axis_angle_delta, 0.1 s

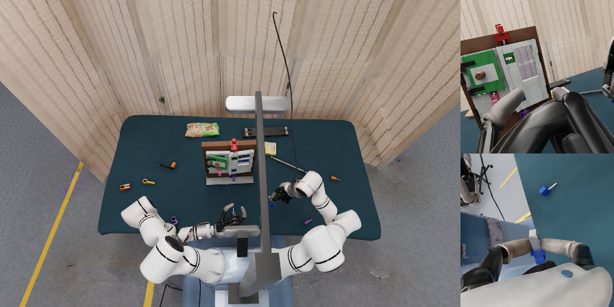R 284 -150 134, -36 68 -64, 68 -29 -68, 9, tips 14 97 112, 5 112 147, -8 78 94, -25 82 77, -43 76 77. L 233 9 210, 94 -33 13, -29 -93 -24, 32, tips 20 94 119, 44 122 142, 34 75 79, 51 74 70, 61 80 51. Camera -129 49 1255, 51 -2 -86, -2 -100 0

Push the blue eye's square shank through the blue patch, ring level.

right position: 0.1 2.9 1.9; rotation: 0.88 0.26 -0.40 8.8; gripper: 0.0; thumb: 0.0 0.0 0.0; index: 0.0 0.0 0.0; little: 0.0 0.0 0.0
left position: 0.0 0.0 0.0; gripper: 3.8; thumb: 0.0 0.0 -0.1; index: 0.0 0.0 0.0
